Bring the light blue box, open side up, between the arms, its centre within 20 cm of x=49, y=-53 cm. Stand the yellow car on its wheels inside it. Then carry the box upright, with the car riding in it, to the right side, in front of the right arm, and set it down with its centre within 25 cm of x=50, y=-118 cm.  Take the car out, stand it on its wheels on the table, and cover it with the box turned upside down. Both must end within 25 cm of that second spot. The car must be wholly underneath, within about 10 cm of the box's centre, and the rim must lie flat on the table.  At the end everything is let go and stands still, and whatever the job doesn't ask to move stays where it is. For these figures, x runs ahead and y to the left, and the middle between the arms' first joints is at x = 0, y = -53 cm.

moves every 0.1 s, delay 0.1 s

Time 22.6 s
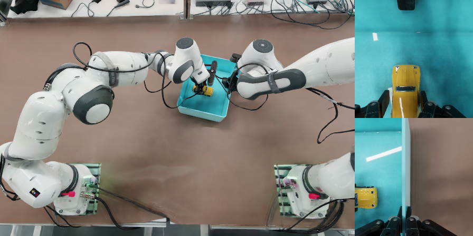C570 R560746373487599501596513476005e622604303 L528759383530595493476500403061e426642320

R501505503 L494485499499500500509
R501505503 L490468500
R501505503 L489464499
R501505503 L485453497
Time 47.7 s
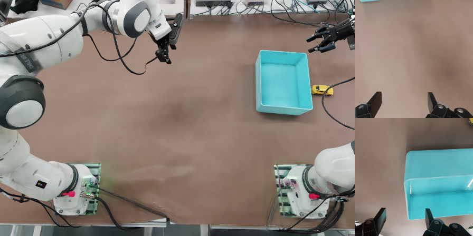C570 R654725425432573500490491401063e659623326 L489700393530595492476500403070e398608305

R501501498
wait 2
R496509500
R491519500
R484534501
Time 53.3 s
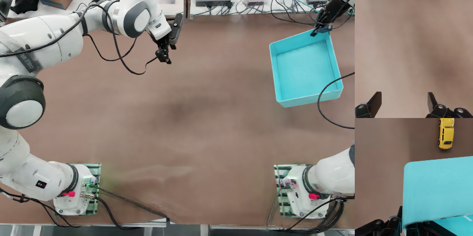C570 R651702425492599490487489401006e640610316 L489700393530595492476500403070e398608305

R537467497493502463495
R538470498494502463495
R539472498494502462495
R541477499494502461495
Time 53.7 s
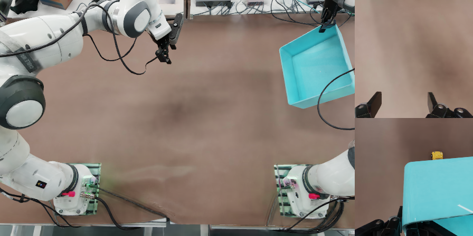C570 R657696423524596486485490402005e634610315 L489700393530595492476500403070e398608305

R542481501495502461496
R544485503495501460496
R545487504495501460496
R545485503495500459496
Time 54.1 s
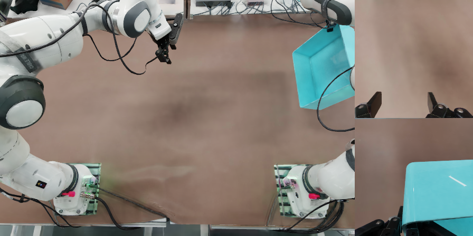C570 R665695422554582483483491402005e629612317 L489700393530595492476500403070e398608305

R545482503495500459496
R545479502496500458496
R545476502497500458496
R545478502497499458496
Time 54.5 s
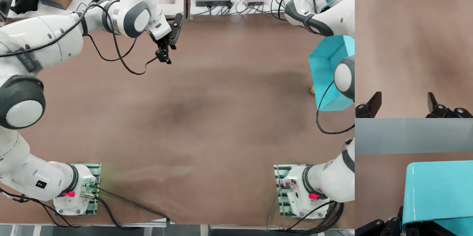C570 R674696422579559482482493402005e623617321 L489700393530595492476500403070e398608305

R544479503497499458495
R543483504496498457495
R542484505496498456495
R540489506496498456495
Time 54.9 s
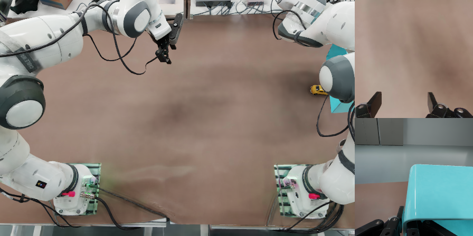C570 R685698420593530481482496402006e618624327 L489700393530595492476500403070e398608305

R538492508497497456495
R529502510498497463495
R520511512498497470495
R510518514499498478495
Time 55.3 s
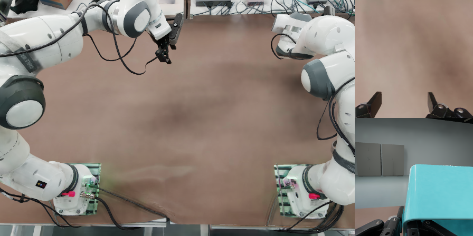C570 R695708418598504482482498402006e614636333 L489700393530595492476500403070e398608305

R503519517499498483495
R501519519500498486495
R501521518500499488495
R500516515501499490495
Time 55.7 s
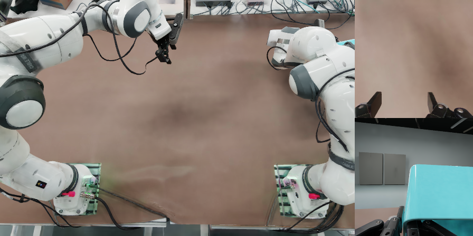C570 R695720419599496484484498401006e611647338 L489700393530595492476500403070e398608305

R499510513501500491495
R498503512501500491495
R497501511501501493495
R499500510502500494495
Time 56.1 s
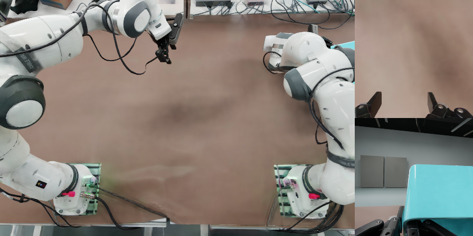C570 R694725419598493484484498401006e611653340 L489700393530595492476500403070e398608305

R500499510502500495495
R501499510502500495495
R501499510502500496495
R501499510502500496495
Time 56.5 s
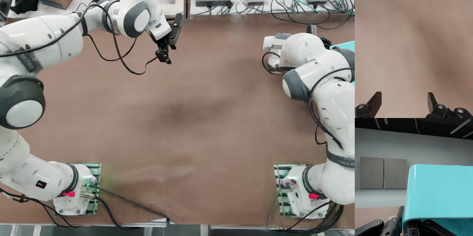C570 R693725420598492484484498401006e611654340 L489700393530595492476500403070e398608305

R501499510502500496495
R501499510502500496495
R501499510502500496495
R502498509502500496495
R502498509501500497495
R502497508
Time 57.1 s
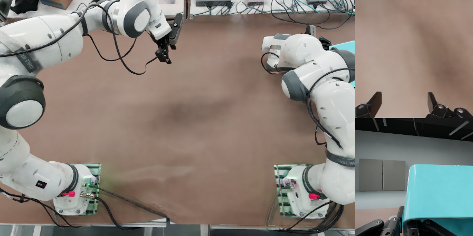C570 R693726420598490483483499402006e611656341 L489700393530595492476500403070e398608305

R502496507
R502496506
R501496505
R501496505
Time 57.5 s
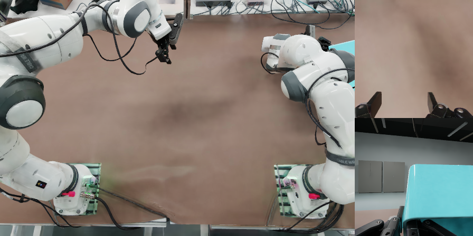C570 R694726421598489482482500402005e611658342 L489700393530595492476500403070e398608305

R500496505
R500496505
R499496504
R499496504
R499496504
R499496504
R499496504
R499496504
R499496504
R499496504
R499496504
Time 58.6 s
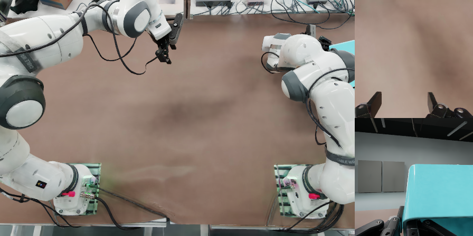C570 R694726421598490482482500402005e612658342 L489700393530595492476500403070e398608305

R500497503
R500497501
R500497500
R500497500
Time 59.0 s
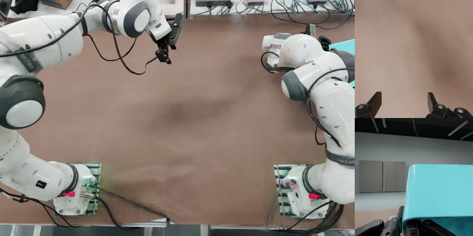C570 R693725422598490483483500401005e612658342 L489700393530595492476500403070e398608305

R500497500
R500497500500499499540
R501497500500499499540
R501497500500499499540
R500499497500500500540
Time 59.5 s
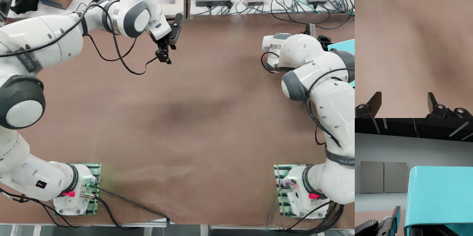C570 R694725423598489484484500401031e612658342 L489700393530595492476500403070e398608305

R500500496500501500540
R500500496500501500540
R493509497500499504528
R486518497501497508515
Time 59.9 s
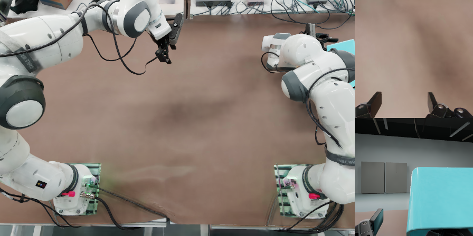C570 R693725423598489485485500401083e612658342 L489700393530595492476500403070e398608305

R478528498502496513500
R472534497503495517500
R470536494503497519500
R469537490504500521500
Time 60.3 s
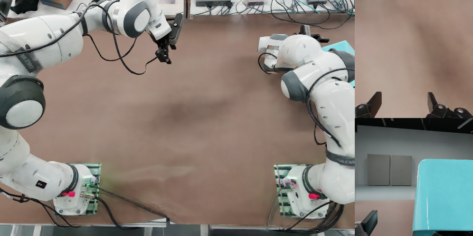C570 R687733427600499491491498400085e611657341 L489700393530595492476500403070e398608305

R470536487505502521500
R472536487505503521500
R475535487505503521500
R477534487504504521500
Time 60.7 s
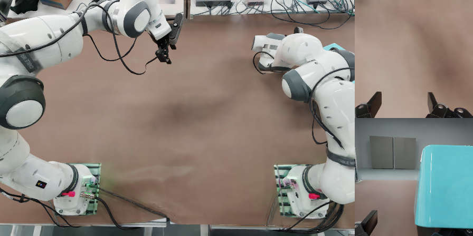C570 R678743427598517493493498400085e611655341 L489700393530595492476500403070e398608305

R478532487504504521500
R479531487504504520500
R479528487503504519500
R479527486503504517500
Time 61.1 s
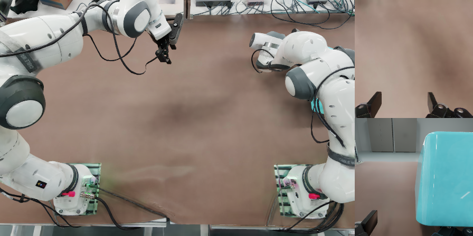C570 R673752428594533494494499400085e613653341 L489700393530595492476500403070e398608305

R480524486503504515500
R480521486502504514500
R481519486502505513500
R482516486502505512500
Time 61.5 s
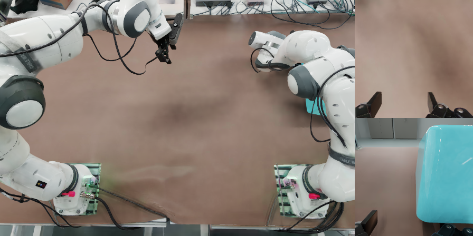C570 R668758428590542494494499400085e614652341 L489700393530595492476500403070e398608305

R487511486501505509500
R491506486501504507500
R494504486501504506500
R495503486501504505500
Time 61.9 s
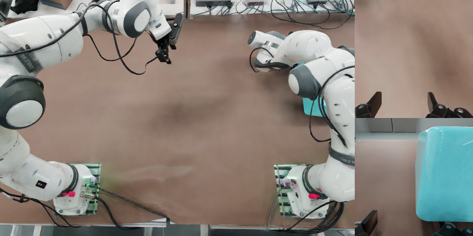C570 R666761429589546494494500400085e615652341 L489700393530595492476500403070e398608305

R495502486501505505500
R495502486501505505500
R495502486501505505500
R495502486501505505500
R495502486501504505500
R495502486501504505500
R497501487501504504500
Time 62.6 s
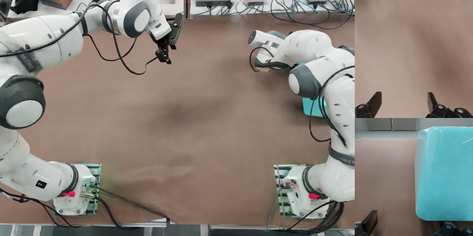C570 R665761428588547494493500400085e615652341 L489700393530595492476500403070e398608305

R497501487500504503500
R498502488500503503500
R498502488500503503500
R498502488500503502500
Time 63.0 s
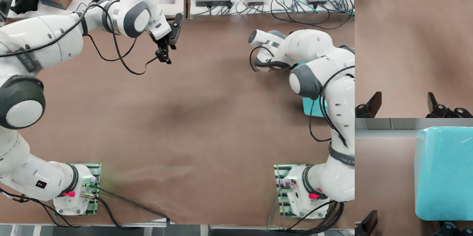C570 R665761428587548493493500400085e615651341 L489700393530595492476500403070e398608305

R498501488500503502500
R498501488500503502500
R498501488500503502500
R498501488500503502500
R498501488500503502500
R499501490500503502500
R500500492
R500499496
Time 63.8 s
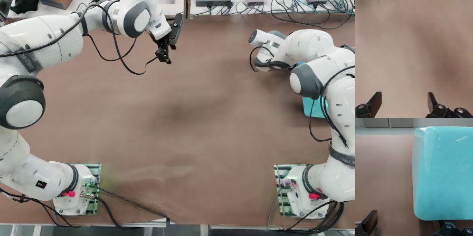C570 R664761426587549491491499400085e615650341 L489700393530595492476500403070e398608305

R501500497
hold
hold
hold
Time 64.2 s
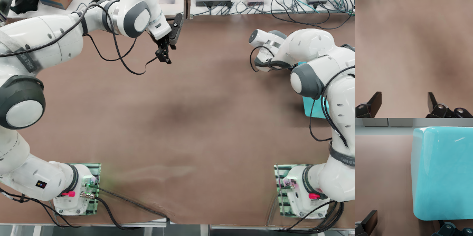C570 R664761425586550491490499400085e615649340 L489700393530595492476500403070e398608305

hold
R495501500
R490500501
R485500502
R482499503
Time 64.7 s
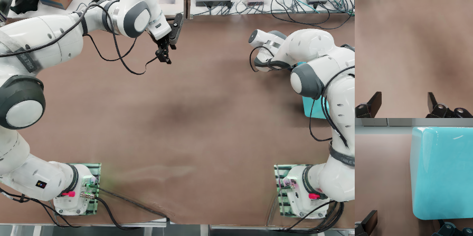C570 R663762425586551491490499401085e615649340 L489700393530595492476500403070e398608305

R481497504
R480496505
R478494506
R476493507501500497500
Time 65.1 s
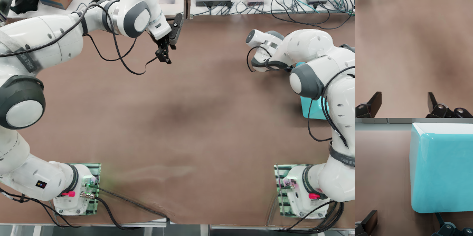C570 R658762424585552491490499401085e613649340 L489700393530595492476500403070e398608305

R468485508501500498500
R459478508501500500500
R455459508501500505500
R455440507501500509500
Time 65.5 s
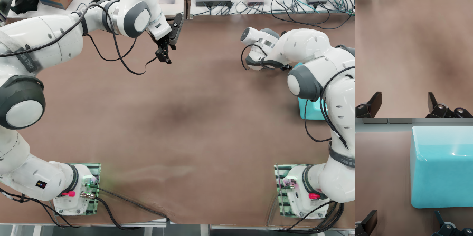C570 R648757426584553492490501401085e612646338 L489700393530595492476500403070e398608305

R459429506500500512500
R463425504499499513500
R471437500498499511500
R476453497498499509500
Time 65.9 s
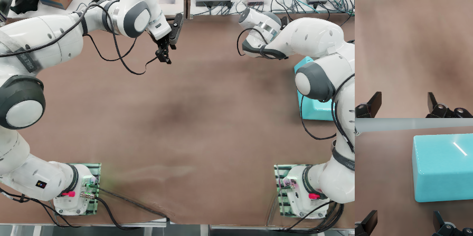C570 R637735429577564493489503401085e612636333 L489700393530595492476500403070e398608305

R486476496497499505500
R493494497497498502500
R497505498496498500500
R498508499496498500500
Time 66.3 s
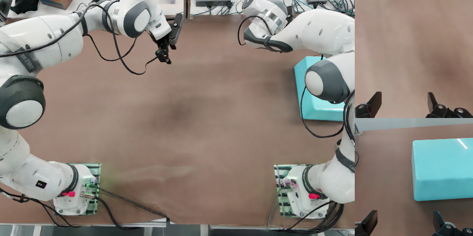C570 R634727428574567493489503401085e613629329 L489700393530595492476500403070e398608305

R498507501497498500500
R498505503497498500500
R498504503
R497504503
R497504503
R497504503
R498504503
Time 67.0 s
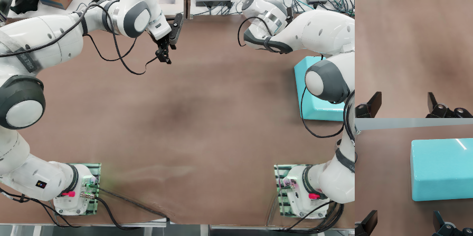C570 R634728427574567493489502401085e613629329 L489700393530595492476500403070e398608305

R498504503
R498504504
R498504504
R499504504
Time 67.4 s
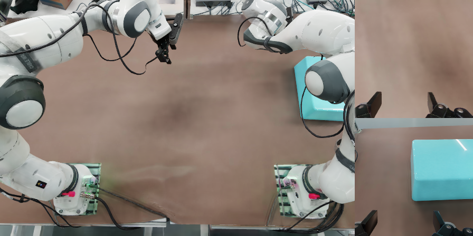C570 R633728427574567493490500400085e613629329 L489700393530595492476500403070e398608305

R499504504
R499504504
R499504504
R499504504
R499503504
R499502504
R499501504
R499499503
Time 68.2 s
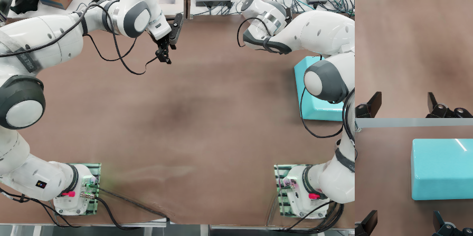C570 R633729427574567493491500400085e613630330 L489700393530595492476500403070e398608305

R499499503
R499498502
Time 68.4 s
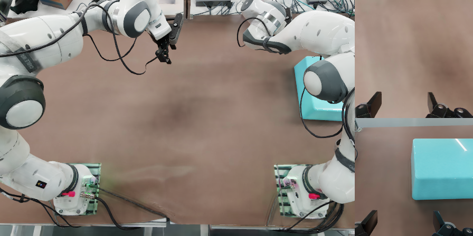C570 R633729428574567493491500400085e613630330 L489700393530595492476500403070e398608305

done
